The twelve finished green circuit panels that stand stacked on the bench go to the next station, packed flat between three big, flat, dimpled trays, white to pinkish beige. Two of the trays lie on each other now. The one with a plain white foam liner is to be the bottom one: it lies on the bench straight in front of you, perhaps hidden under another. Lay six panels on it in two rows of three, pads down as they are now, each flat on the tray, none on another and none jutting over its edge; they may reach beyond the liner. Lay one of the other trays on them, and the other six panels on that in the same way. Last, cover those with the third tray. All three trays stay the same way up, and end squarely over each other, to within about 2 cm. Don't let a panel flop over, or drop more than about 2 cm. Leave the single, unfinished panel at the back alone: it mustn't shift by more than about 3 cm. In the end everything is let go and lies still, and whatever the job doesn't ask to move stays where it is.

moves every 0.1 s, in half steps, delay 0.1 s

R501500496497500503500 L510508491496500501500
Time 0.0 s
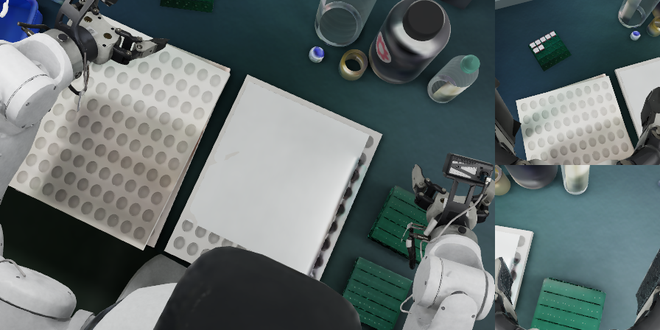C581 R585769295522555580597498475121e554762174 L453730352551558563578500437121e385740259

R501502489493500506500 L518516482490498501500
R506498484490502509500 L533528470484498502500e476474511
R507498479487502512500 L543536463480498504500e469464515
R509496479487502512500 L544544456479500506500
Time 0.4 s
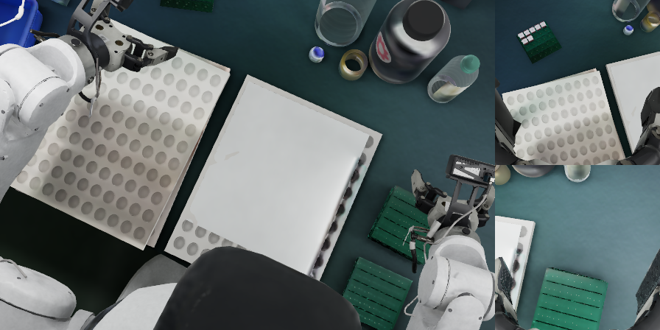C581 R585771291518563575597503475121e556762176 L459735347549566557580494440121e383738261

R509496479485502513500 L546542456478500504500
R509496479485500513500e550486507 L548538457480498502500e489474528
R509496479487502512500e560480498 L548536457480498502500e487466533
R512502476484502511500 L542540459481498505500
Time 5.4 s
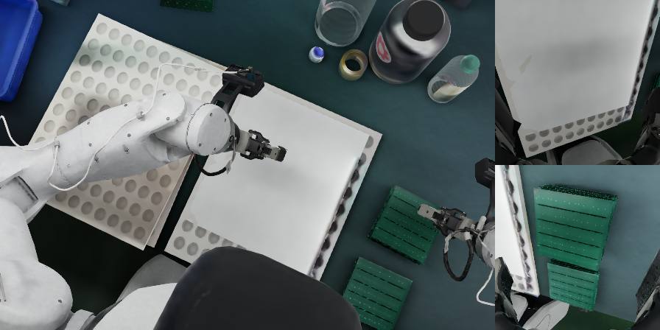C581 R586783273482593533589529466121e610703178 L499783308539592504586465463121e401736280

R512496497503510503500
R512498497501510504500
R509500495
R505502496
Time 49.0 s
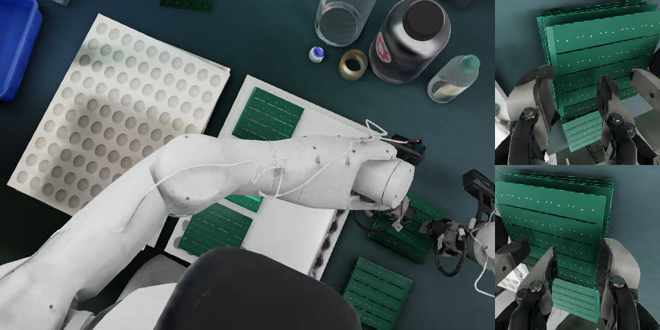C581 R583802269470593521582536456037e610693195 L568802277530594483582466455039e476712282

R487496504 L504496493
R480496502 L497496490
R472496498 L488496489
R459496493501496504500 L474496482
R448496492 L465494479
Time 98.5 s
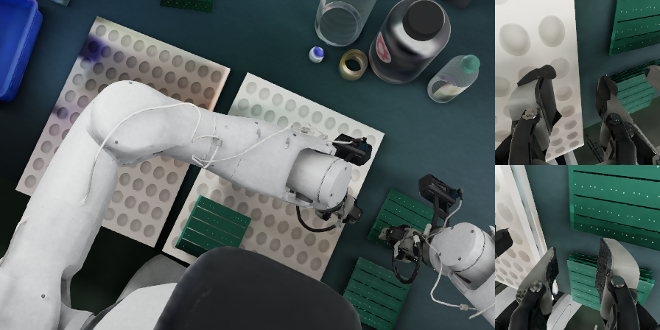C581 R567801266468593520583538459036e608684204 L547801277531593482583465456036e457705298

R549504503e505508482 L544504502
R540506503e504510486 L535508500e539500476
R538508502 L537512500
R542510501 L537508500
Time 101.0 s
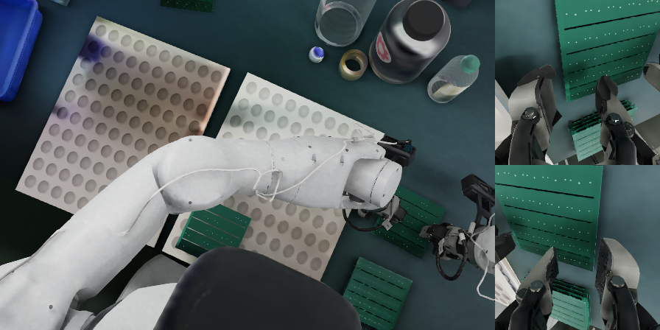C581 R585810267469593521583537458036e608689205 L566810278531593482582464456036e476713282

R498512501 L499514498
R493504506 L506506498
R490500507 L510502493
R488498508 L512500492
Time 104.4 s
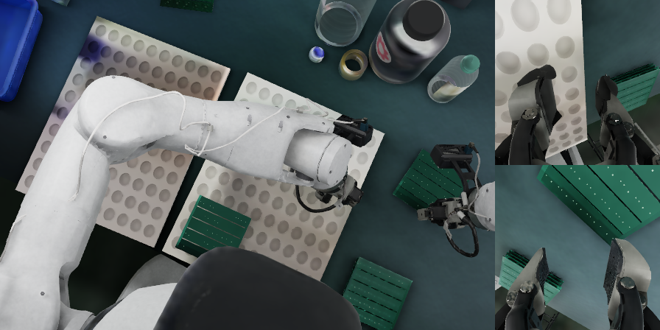C581 R584802277469595503594530515062e601686221 L540797286531593482582464456036e448705301

R506508529502464493515 L429502522e443478518
R506508527502462493521 L438502522e450478514
R506506527502462493515 L445502520
R503504518501480496508 L470500511
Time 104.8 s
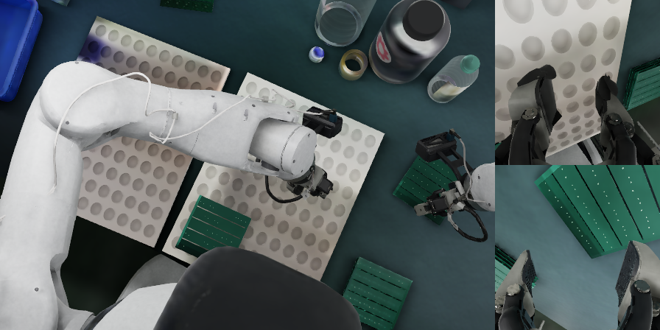C581 R586804281474597496588525541087e596688229 L527797290531593482582464456036e438702304

R501504518501480496515 L489502505
R504506522501466496514
R504508528503462495521e480524524
R505510526502466493514e483524519
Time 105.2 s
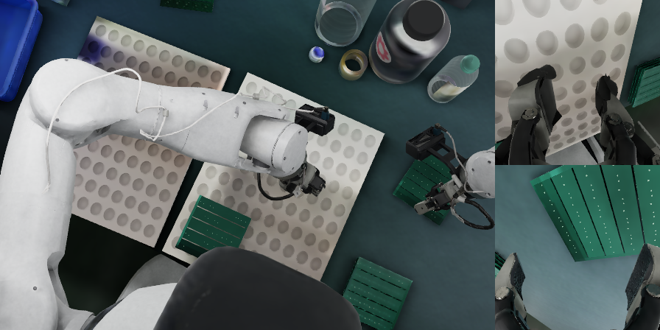C581 R588805284479597492578522559107e593690233 L526796290531593482582464456036e436701305

R499506517501480498508
R496506516502482499507
R500508515501480498506
R498510515499480498500
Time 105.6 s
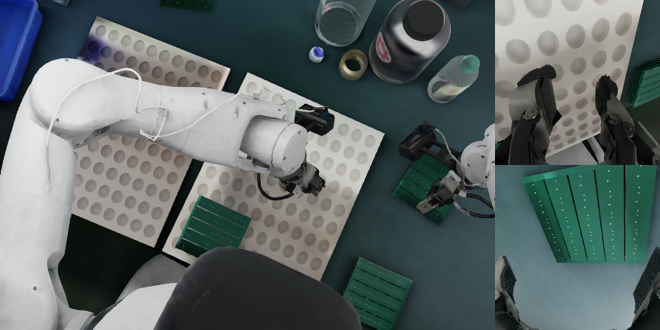C581 R589806287483598490568519571118e590693236 L526797290531593482582464456036e436701305

R498508513499484498500 Le504490501
R498510509501484498500 Le506490500
R497512505501482498500
R497512503501484498500
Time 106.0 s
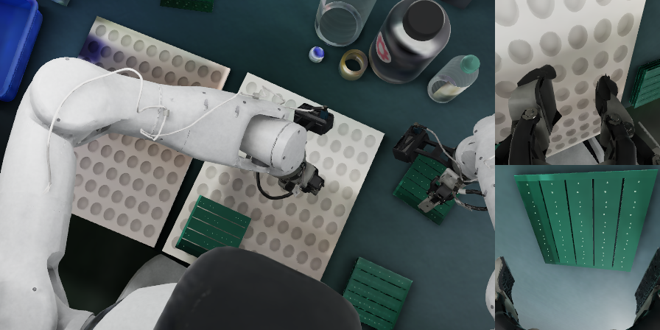C581 R590808288487598488559518579119e588695238 L526797291531594482582465456036e436700305

R495506504500490500500
R494502502
R497502503
R497502503
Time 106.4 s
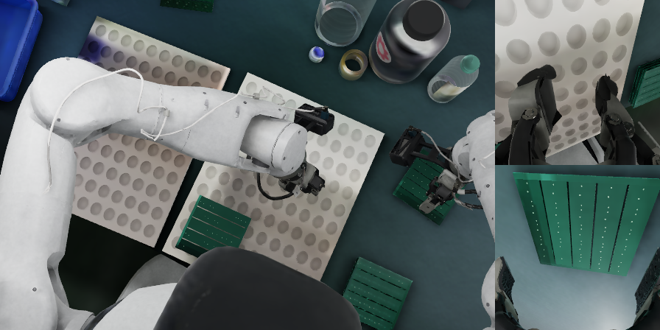C581 R590809288487598487556518581119e587696239 L526797291531593482582464456036e436700305

R496502501
R496502501
R496500501
hold
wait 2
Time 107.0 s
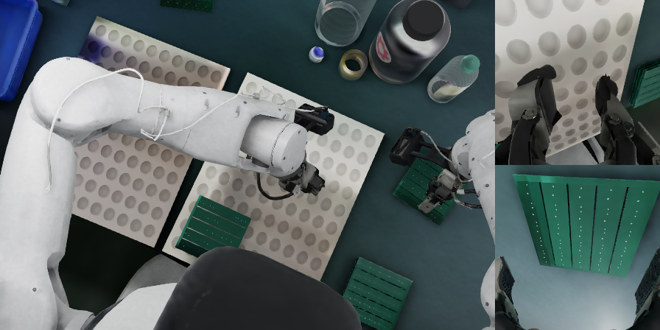C581 R590809288487598487555518581119e587697239 L526797291531593482582464456036e436700305

hold
R496510501
R494518500
R496522499
R498520501
R498514501
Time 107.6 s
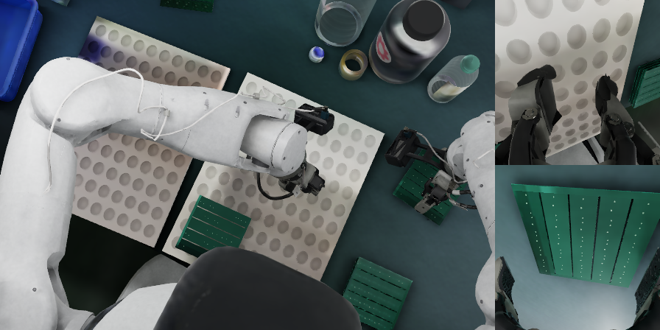C581 R588812288487598487555518581119e586698239 L526797291531593482582464456036e436700305

R498510501
R499504498
R496500495
R494498487
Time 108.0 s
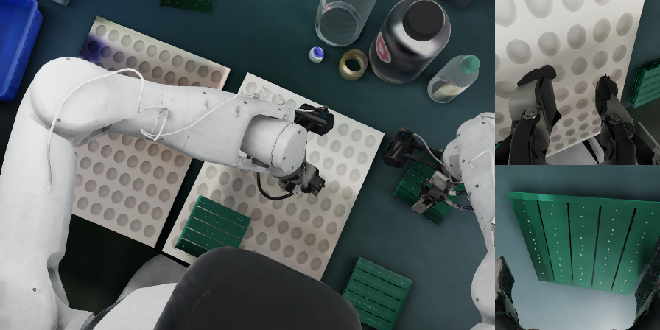C581 R587814288487598487555518582119e586699240 L526797291531593482582464456036e436700305

R495498483498500501500
R492498477494498502500
R488498474494498502500
R485498471495496504500
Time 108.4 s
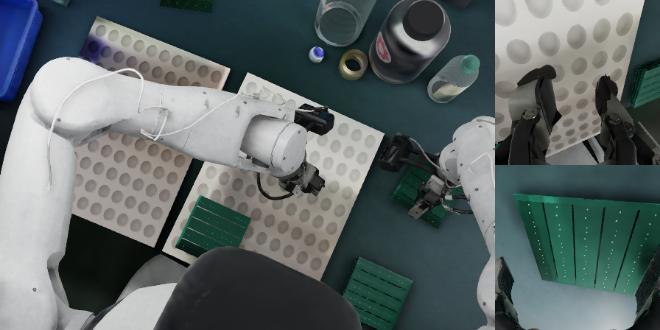C581 R585813285487598485554520582120e587697239 L526797291531593482582464456036e436700305

R482498466495496504500
R482498468495498504500
R485496469495496504500
R485496469 Le504490501
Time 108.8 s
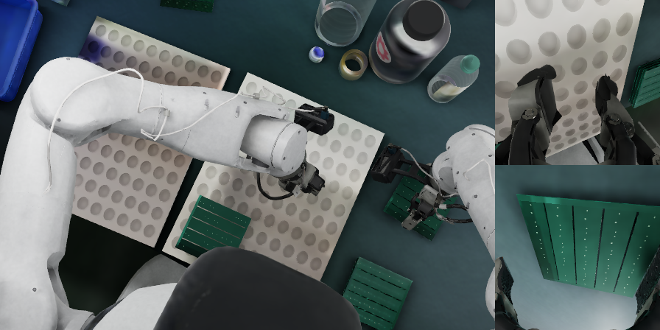C581 R581813280485597482552524582120e588695238 L526797291531593482582464456036e437700305

R484498465494496502500 Le506490500
R484496465494496502500
R485496469495498504500
R485496469495498504500
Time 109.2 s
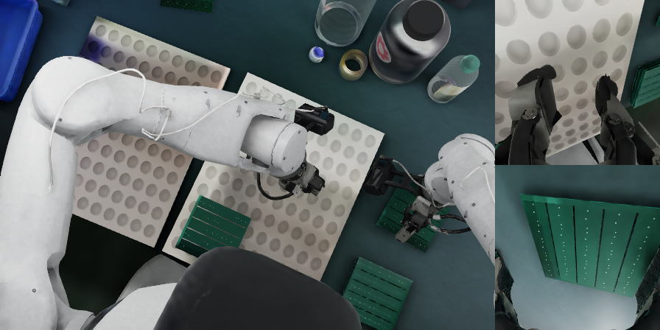C581 R577812273484596478549527583120e590693236 L526797291531593482582465456036e437699305

R484498467494496502500
R485496471
R486496473497498503500
R490498478
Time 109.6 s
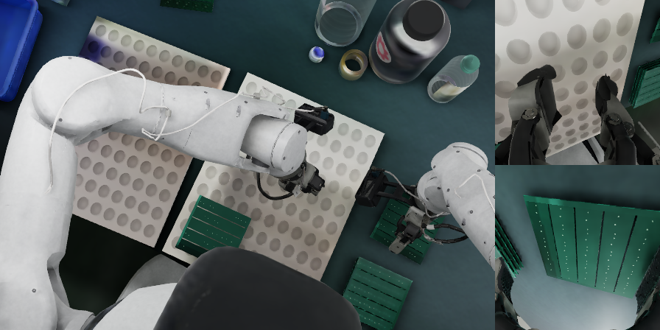C581 R573811267482595475546531583120e591691235 L526797291531593482582464456036e437699305

R492498479496498501500
R496498485
R496500487
R503496497
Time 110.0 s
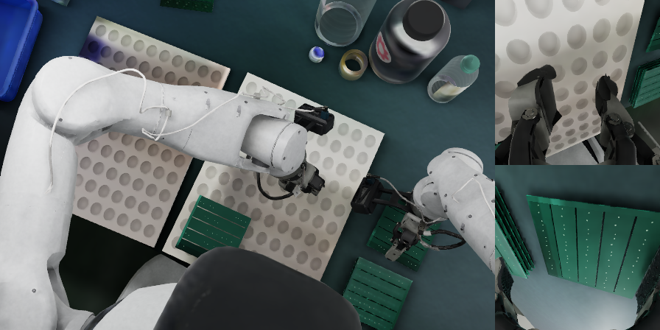C581 R571811264482595473545532583120e592690234 L526797291531593482582464456036e437699305

R507492504
R509478508
R508466506
R507474502501508502494
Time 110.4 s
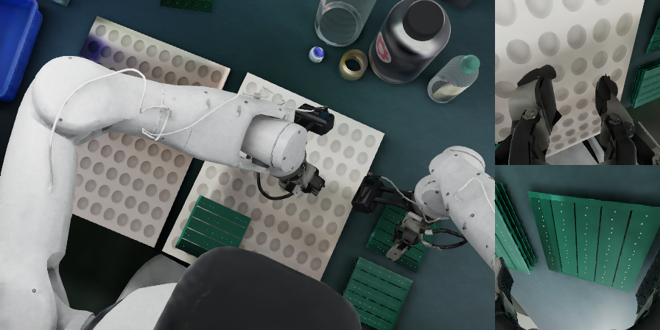C581 R571807265482595473545532583120e592688234 L526797291531593482582464456036e437699305

R510490497501516502494
R513496494500526500484
R512496492498536501486
R515496494498538501479e525502470
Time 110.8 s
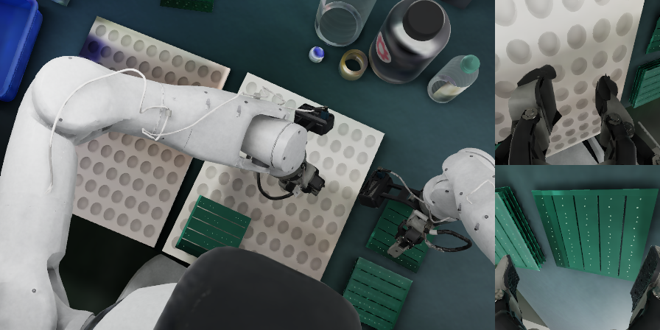C581 R572805265476594477559533573104e595687230 L526797291531593482582464456036e437699305

R517496493500538500485e526504466
R510496493501538502479
R510496493501538502485
R513498494501538502479
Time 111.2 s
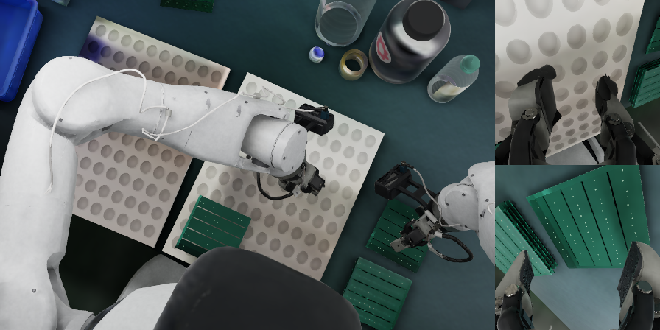C581 R573805265470594484577534554078e599687225 L526797291531593482582464456036e437699305

R514498492499538502485
R514498492498538501479
R514498492500538500485
R512498492501536502479 L513500494
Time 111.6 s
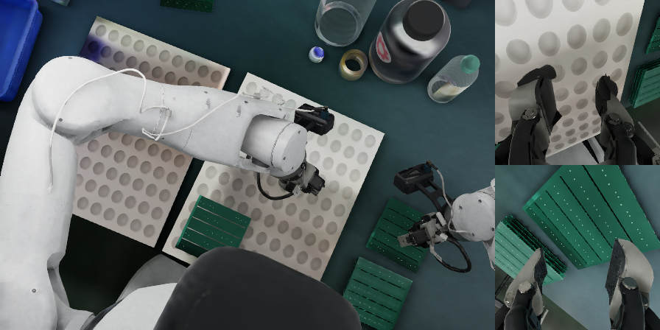C581 R575804264466594493589534531052e602686219 L526797291531593482582464456036e438699305

R512498492501538502485 L524500489
R513500494501538502489 L544500479
R512500492499538502495 L555502474
R512500492499538502500 L562502470
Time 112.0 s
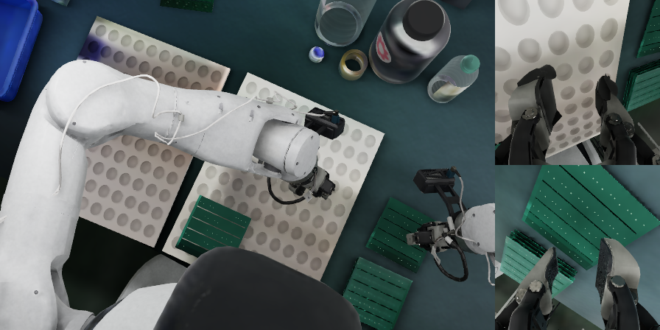C581 R577804264464593503593536505036e606687211 L534797287531594482582465456036e444700303

R510500493501538502500 L561504474
R512502492500538500500e515512452 L563504474
R510502493501538502500e513512452 L561502472
R507502496501538504500 L560504470
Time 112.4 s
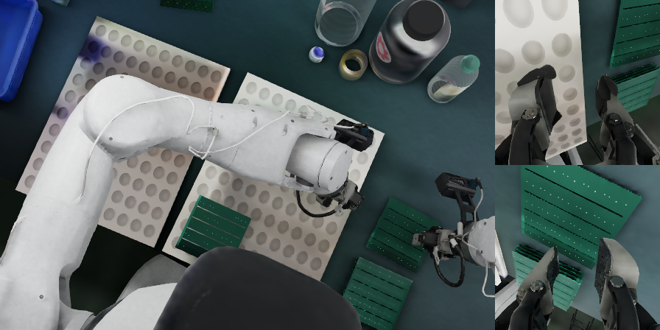C581 R580805264466593513591536479035e608688204 L547797282531594482582465455036e456703299

R509502493501536502500 L557506473
R507500496500522500500 L534506482
R505500496501514502500 L525512487
R506500498501514502500 L526518488e533506478
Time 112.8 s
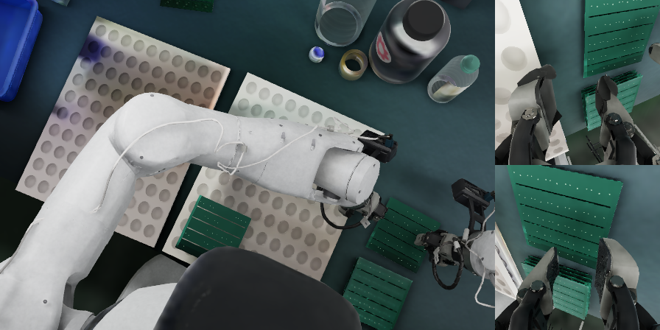C581 R581805264468593519585537463035e610689198 L555798278531593483582464456036e464705294

R505500496500514500500 L527520484e535506476
R504500499500512500500 L519516493
R502500499501506502500 L513516494
L509516493
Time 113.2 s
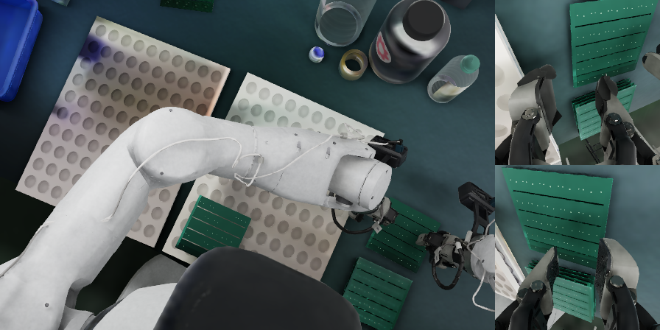C581 R582805263469593521582538457035e610689196 L560801276531593482582464456036e469706290

L505516495
L505514496
L505514495
L505512495
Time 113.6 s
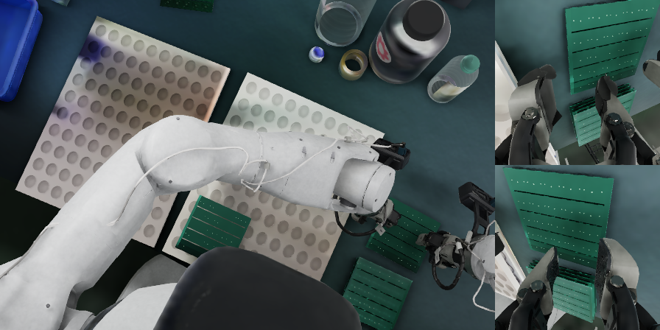C581 R582805263468593521582538457035e610689196 L562803276531593482582464456036e471708288

L503512495
L501508498
L498504499
hold
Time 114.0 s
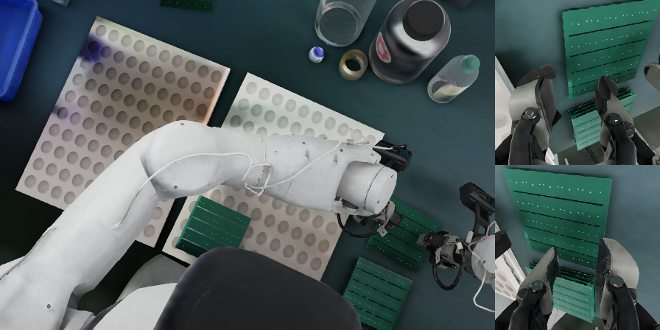C581 R582805263468593521582538456035e610690196 L562805275531593482582464456036e472709287

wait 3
R502510499 L507510494500502500500
R504520501499498498500 L516518489
R506528498 L515528487
R504530501 L510534491
